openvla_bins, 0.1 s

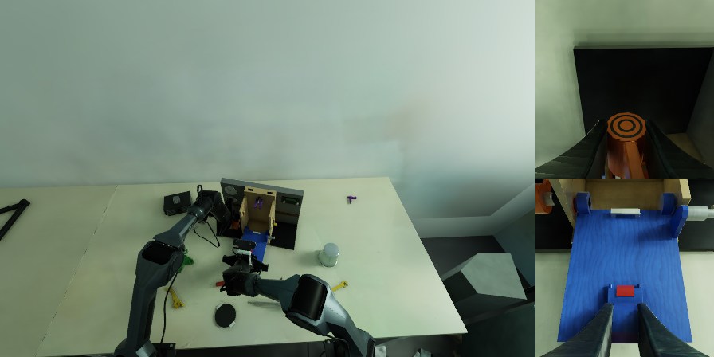R -70 298 900, 12 1 99, 98 17 -13, 18. L -156 193 997, 21 56 80, 19 -83 53, 28. Camera 936, 1 -66 -75

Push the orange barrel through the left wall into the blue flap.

128 128 128 128 128 127 0 128 128 128 128 128 128 0
